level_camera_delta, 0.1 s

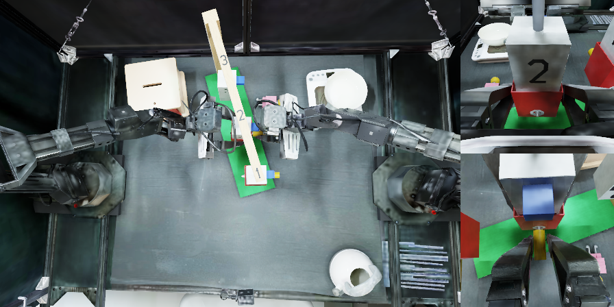R 40 707 135, -73 69 1, 3 2 100, 15. L -11 698 137, 89 45 -3, -3 0 -100, 49. Camera 851, -5 99 11, 100 5 0

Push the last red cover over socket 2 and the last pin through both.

R496499500500500500494 L500500500500500500489
